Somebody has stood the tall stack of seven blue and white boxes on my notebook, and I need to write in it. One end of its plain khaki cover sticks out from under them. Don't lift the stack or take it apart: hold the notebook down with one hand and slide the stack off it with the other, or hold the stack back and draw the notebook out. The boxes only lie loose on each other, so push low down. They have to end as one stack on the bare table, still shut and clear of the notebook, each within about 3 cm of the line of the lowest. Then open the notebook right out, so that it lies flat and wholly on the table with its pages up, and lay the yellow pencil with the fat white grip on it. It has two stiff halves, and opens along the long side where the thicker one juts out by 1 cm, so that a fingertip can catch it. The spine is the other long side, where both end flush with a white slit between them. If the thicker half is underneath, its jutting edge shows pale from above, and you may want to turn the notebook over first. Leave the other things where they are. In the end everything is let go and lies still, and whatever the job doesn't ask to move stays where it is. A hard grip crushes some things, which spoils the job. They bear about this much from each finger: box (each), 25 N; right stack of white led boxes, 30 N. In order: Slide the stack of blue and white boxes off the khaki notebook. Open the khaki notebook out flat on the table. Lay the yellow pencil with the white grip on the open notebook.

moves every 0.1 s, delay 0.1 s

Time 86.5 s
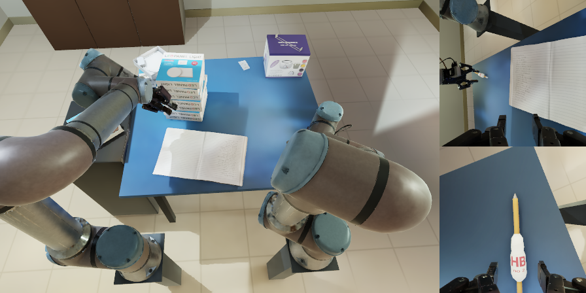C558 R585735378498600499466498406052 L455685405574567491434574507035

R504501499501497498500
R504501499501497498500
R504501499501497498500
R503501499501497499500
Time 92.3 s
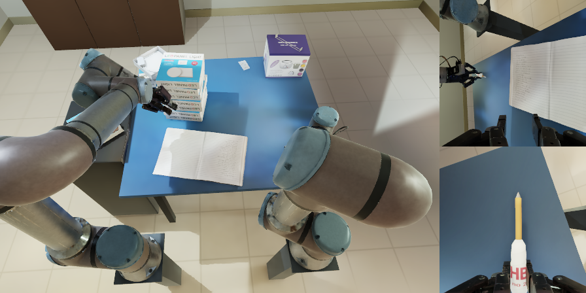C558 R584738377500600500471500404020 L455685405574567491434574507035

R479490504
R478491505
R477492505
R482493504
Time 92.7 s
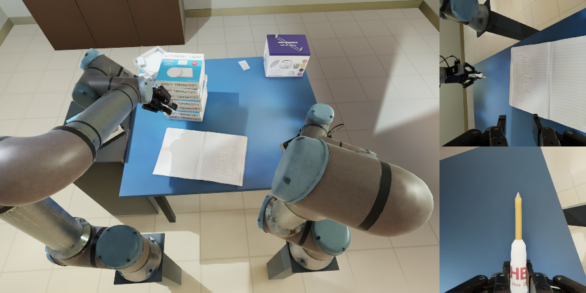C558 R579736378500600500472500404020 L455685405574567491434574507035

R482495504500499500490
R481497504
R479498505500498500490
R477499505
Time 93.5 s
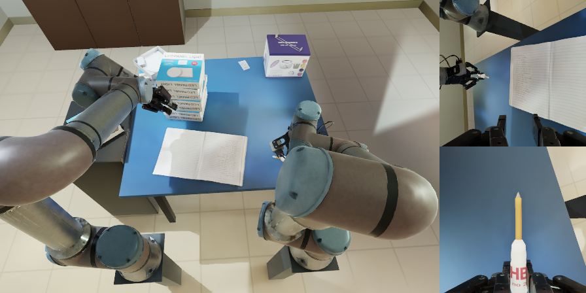C558 R568735379500600500473500404020 L455685405574567491434574507035

R479500504
R479500504501499500490
R478500505
R477499505501498500490
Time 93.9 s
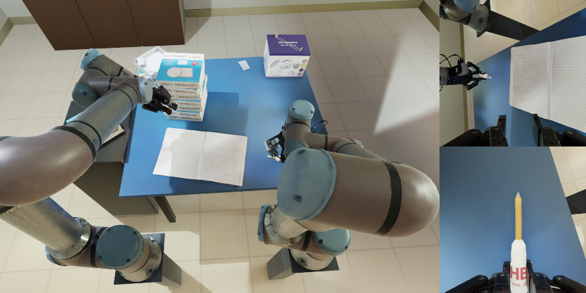C558 R564735380500600500474500403020 L455685405574567491434574507035

R476499506
R476499506
R476500506
R479500505
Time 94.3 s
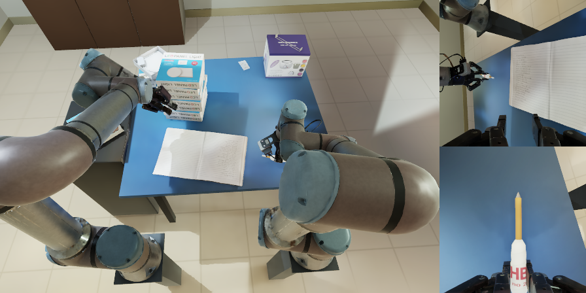C558 R557735381500600500475500403020 L455685405574567491434574507035

R479500505500499500490
R479500505
R477499505
R476499505500498500490
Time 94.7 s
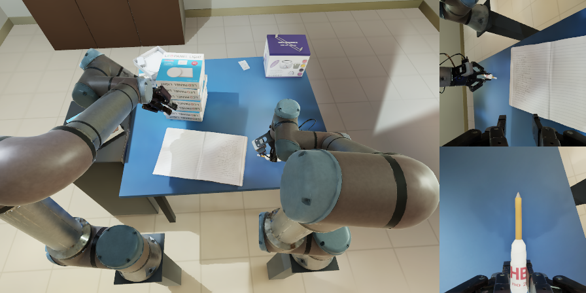C558 R552735382500600500476500403020 L455685405574567491434574507035

R476499505
R476500505
R476500505
R479500504
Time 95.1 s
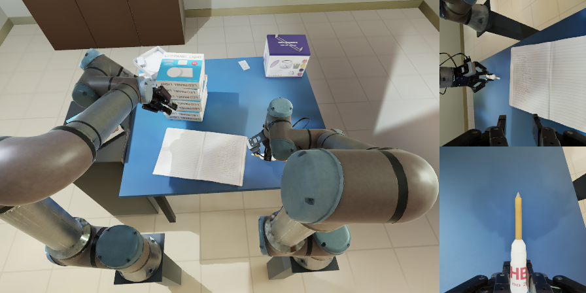C558 R547735382500600500477500403020 L455685405574567491434574507035

R479500504
R478500505500499500490
R477499505
R476499505
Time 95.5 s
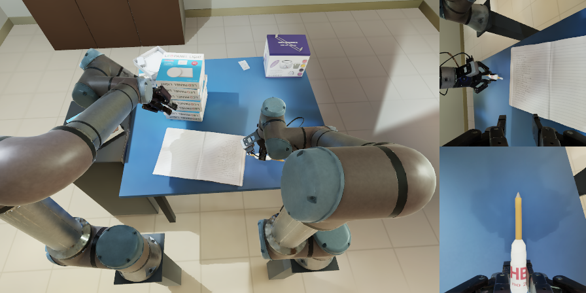C558 R541735383500600500478500402020 L455685405574567491434574507035

R476499505500498500490
R476500505
R476500505
R479500504
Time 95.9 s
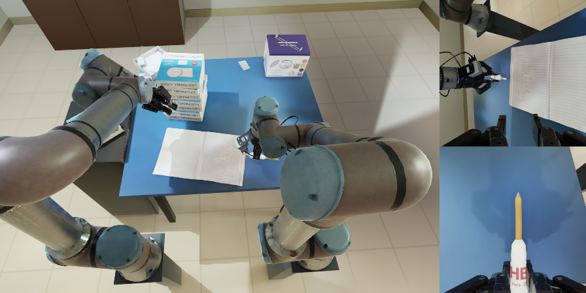C558 R536735384500600500479500402020 L455685405574567491434574507035

R479500504
R478500504501499500490
R477500505
R476500505
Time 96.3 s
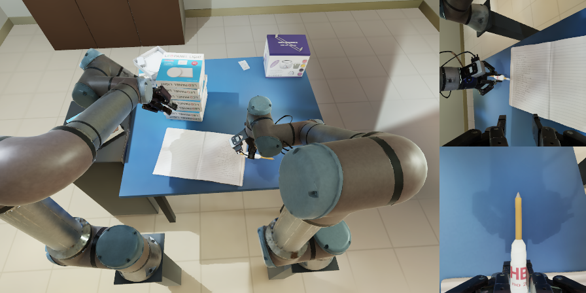C558 R531735385500600500480500402020 L455685405574567491434574507035

R476499506500498500490
R476499505
R476499505
R479500504
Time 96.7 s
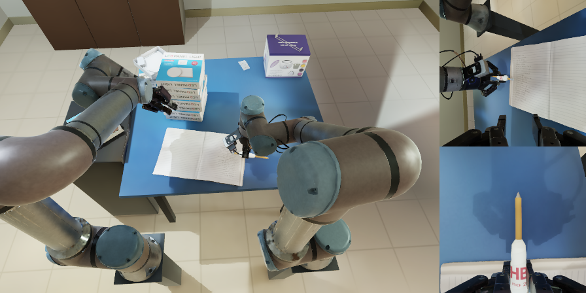C558 R525735386500600500481500402020 L455685405574567491434574507035

R479500504
R478500504
R477500505500499500490
R476500505
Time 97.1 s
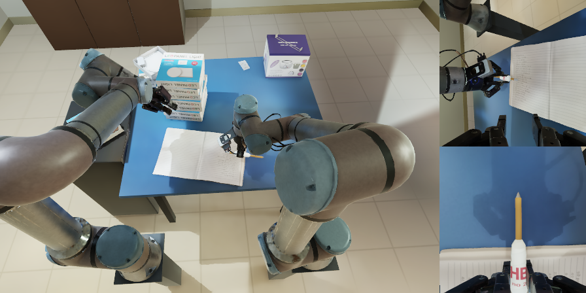C558 R520735386500600500482500402020 L455685405574567491434574507035

R476500505
R475500505500498500490
R475500505
R479500504
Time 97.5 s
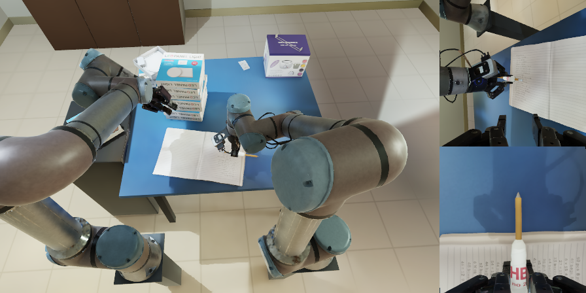C558 R514735387500600500483500402020 L455685405574567491434574507035

R479500504
R479500504
R478501504
R478501504500499500490
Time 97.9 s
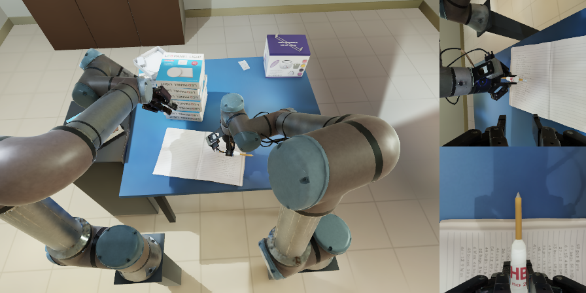C558 R509735388500600500484500401020 L455685405574567491434574507035

R479501504
R481501504
R483501504
R484501503501499500490
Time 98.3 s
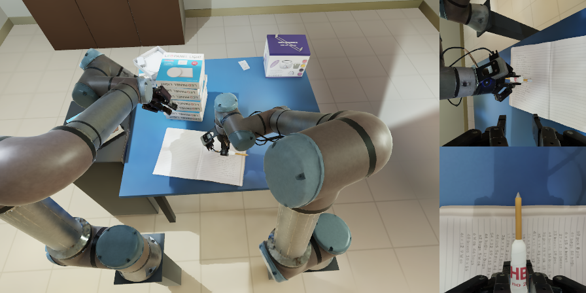C558 R504735389500600500484500401020 L455685405574567491434574507035

R486501503
R488501502
R490502503
R492504503
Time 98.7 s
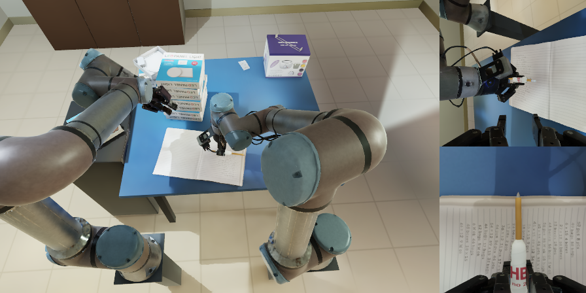C558 R501736389500600500485500401020 L455685405574567491434574507035

R493505502
R494505502
R495505502
R496505502
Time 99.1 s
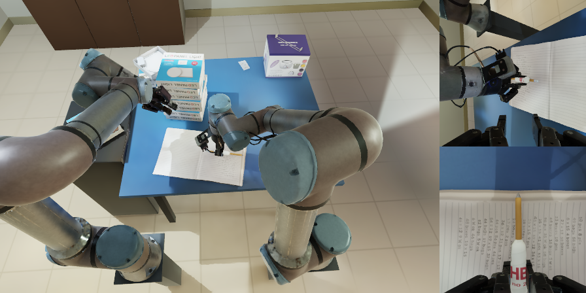C558 R499737389500600500485500401020 L455685405574567491434574507035

R496505502
R497504502
R497504502
R497503501
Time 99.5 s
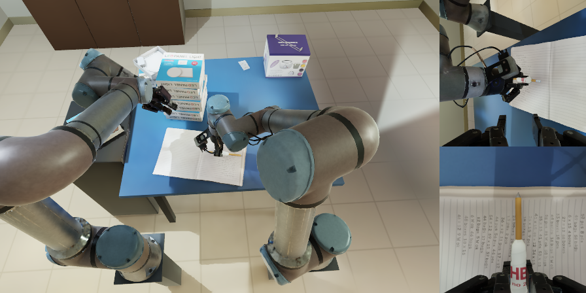C558 R498738390500600500485500401020 L455685405574567491434574507035

R497503501
R497503501
R497503501
R498503502
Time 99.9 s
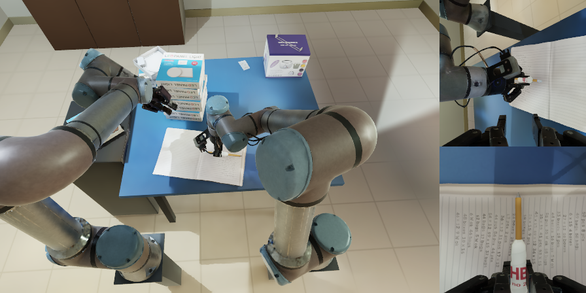C558 R497739390500600500485500401020 L455685405574567491434574507035

R498503502
R498503502
R498503502
R497503501
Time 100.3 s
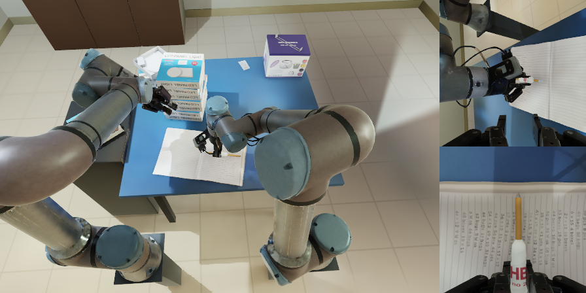C558 R497740390500600500485500401020 L455685405574567491434574507035

R498502501
R498502501
hold
hold
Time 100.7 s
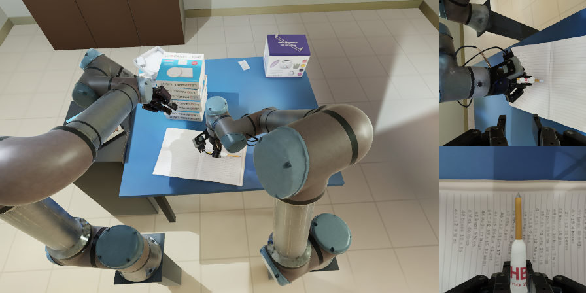C558 R496740390500600500485500401020 L455685405574567491434574507035

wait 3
R500499501500499500522
R500499501500499500522
R500500500500499500522
R501500500499500500522
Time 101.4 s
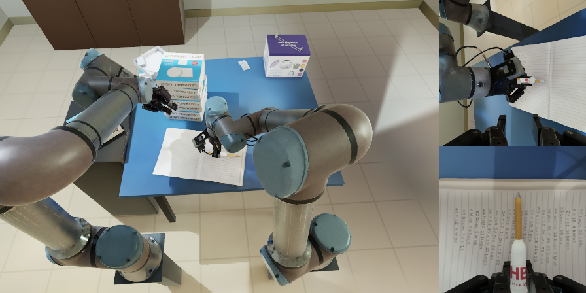C558 R496740390500600500486500401021 L455685405574567491434574507035

R501500499499500500520
R501500500499500500506
hold
hold
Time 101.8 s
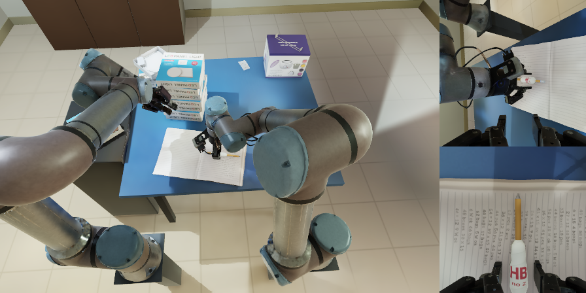C558 R496740390500600500486500401042 L455685405574567491434574507035

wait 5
R499494500
R499488500
R500482499
R500477500
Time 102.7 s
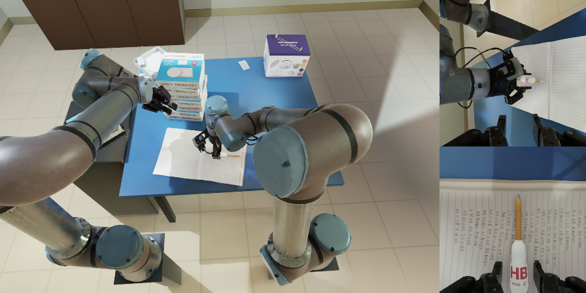C558 R496740390500600499486499401042 L455685405574567491434574507035

R500475499
R500474500
R499474500
R499480500
